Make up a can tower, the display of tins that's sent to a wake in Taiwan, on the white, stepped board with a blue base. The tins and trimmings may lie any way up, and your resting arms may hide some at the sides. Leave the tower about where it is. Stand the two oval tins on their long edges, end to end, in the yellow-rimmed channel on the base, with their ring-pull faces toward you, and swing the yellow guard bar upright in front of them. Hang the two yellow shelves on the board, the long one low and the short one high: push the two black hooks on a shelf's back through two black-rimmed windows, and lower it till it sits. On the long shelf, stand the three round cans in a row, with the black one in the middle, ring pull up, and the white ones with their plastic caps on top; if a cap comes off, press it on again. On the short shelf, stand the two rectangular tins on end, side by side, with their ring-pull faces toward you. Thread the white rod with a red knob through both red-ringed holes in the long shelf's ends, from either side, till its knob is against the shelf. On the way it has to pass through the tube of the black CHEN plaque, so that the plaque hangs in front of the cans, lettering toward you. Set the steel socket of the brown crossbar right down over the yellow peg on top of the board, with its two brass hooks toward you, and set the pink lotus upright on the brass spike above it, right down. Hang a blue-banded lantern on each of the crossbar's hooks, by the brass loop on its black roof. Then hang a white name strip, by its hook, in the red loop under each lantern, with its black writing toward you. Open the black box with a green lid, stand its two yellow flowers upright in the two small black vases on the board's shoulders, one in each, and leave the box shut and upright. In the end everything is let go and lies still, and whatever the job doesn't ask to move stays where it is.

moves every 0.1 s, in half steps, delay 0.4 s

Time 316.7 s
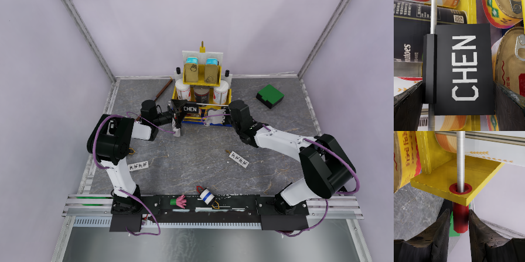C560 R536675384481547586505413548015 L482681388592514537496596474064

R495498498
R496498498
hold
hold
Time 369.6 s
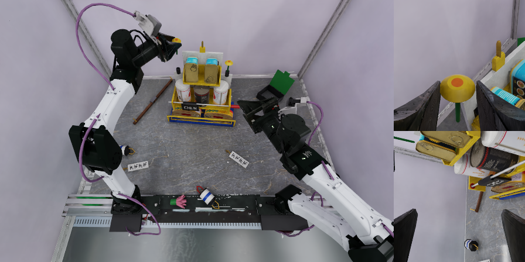C560 R538636352466507594539592507083 L477608412576489564565514425033

R547496488531514499500 L497562501491500500490
R538500493522510501500 L496536500
R521500498513506501500 L495520502
R508500501507502499500 L495522502
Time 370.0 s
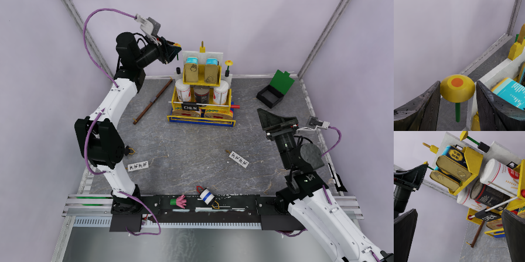C560 R553636347482480596542587526083 L476618416574494567568499426033

R497500503 L495524502
R494502504 L495526502494498499490
R494504504 L495524502494498499490
R494506504 L495516502
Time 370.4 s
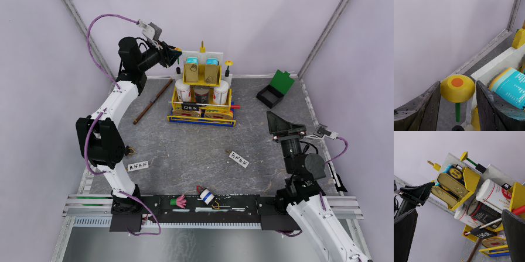C560 R560636346489470595544584532083 L476621416574495568568498426032

R496508505 L495506502
R496510505 L495500502
R498506504 L497500503
L497500501
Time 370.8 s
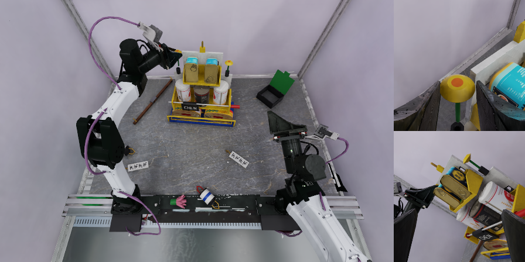C560 R560635345489468594543584534083 L476624416574496568568497426032

hold
hold
hold
L502502501503500497490
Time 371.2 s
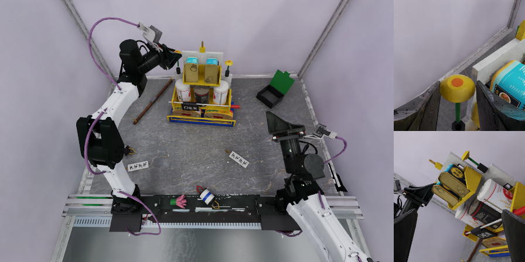C560 R559637346487469594544583534083 L475625416573496568568497427032

L502502501506500496490
L502510501506500496490
L500512500
L502508501
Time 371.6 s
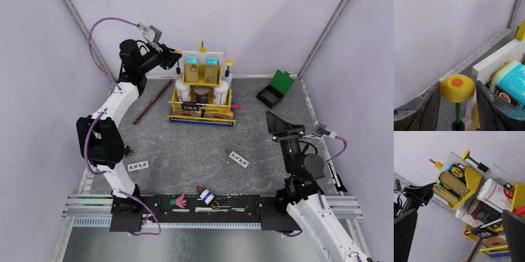C560 R559637346487469594544583534083 L475625416573496568568497427032

L500502500
hold
hold
hold
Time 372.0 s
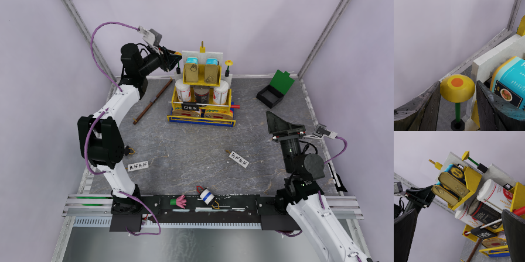C560 R560637346488469594544583534083 L476627416573494568568497427032

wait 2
L500510500499500502490
L498516499498500504490
L498518499
L498522499497500507490
L496532500499500506490
L496540500499500506490
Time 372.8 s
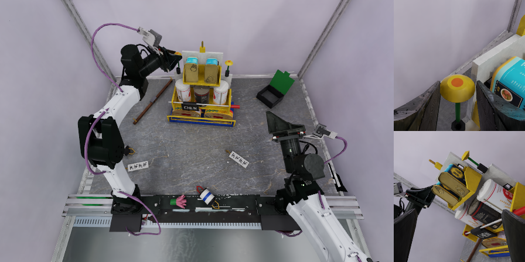C560 R560637346488469594544583534083 L476627416573492568568498427032

L495548502498500505490
L497558503492498507490
L496562505488498508490
L496566505483498508490
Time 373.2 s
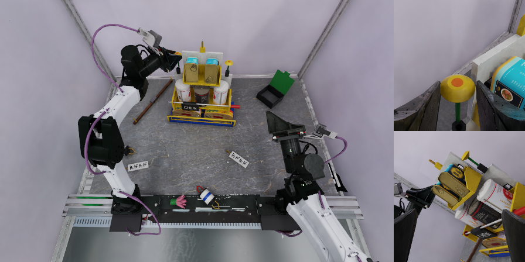C560 R560637346488469594544583534083 L476626416573491568568499427032

L499556502480500506490
L500544500478500505490
L500544500478500505490
L500544500478500505490
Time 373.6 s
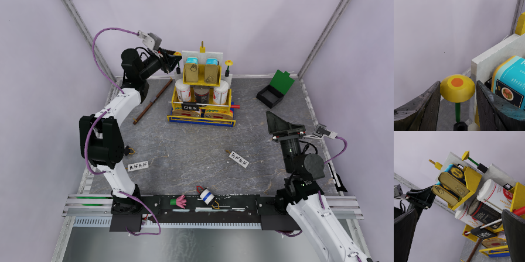C560 R560637346488469594544583534083 L475626416573487567568502427032

L500544500478500505490
L500544500478500505490
L500544500478500505490
L500542500479500504490
L500542500480500504490
L501542498480500504490
L501542498481500503490
L501540498483500503490
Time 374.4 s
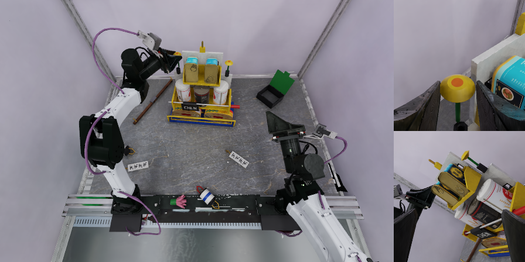C560 R560637346488469594544583533083 L475626416573487567568502427032

L500540500485502504490
L502540501486502502490
L502538501486502502490
L502540501486502502490
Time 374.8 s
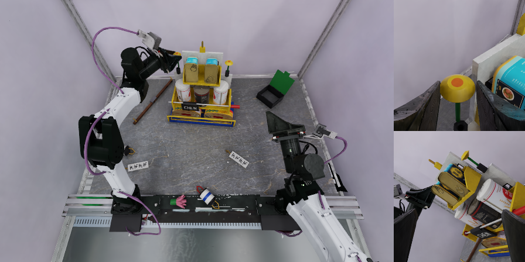C560 R560637346488469594544583533083 L475626416572489568569501427032

L502538501486502502490
L502538501486502502490
L502538501486502502490
L502538501486502502490
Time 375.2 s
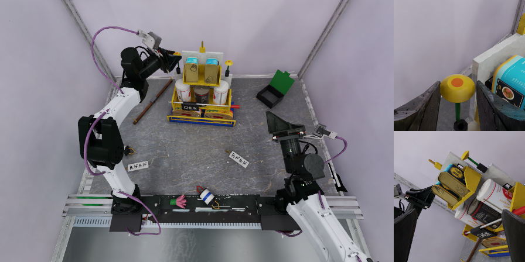C560 R560637346488469594544583533083 L475626416572489568569501427032

L502538501487502501490
L502538501487502501490
L502524501488500501490
L500508500490500502490
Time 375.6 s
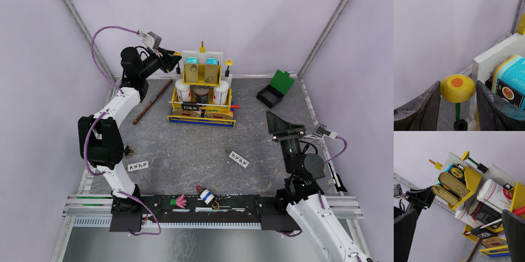C560 R560637346488469594544583534083 L475626416572490568569501427032

L501494498492500503490
L501482498497500501490
L499482497
L499482497502498501490
L502488496498500504490
